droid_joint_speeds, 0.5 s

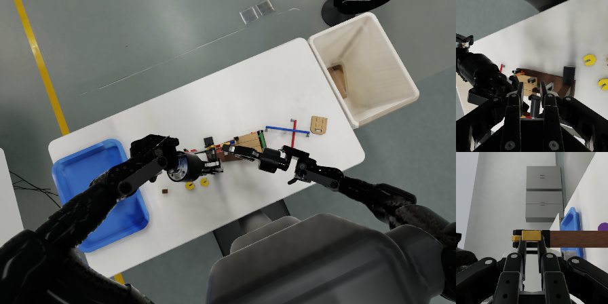R joints 4 -7 41 70 -71 8 31, 331 22 207, 58 82 1, 1 1 -100, 15. L joints -103 22 36 -91 6 -38 7, 274 75 238, -19 -48 -86, 10 86 -50, 28. Camera 235 51 926, 11 -4 -99, -33 -94 0

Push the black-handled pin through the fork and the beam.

[0.00, 0.00, 0.00, 0.00, 0.00, 0.00, 0.00, 1.00, 0.00, 0.00, 0.00, 0.00, 0.00, 0.00, 0.00, 0.69]
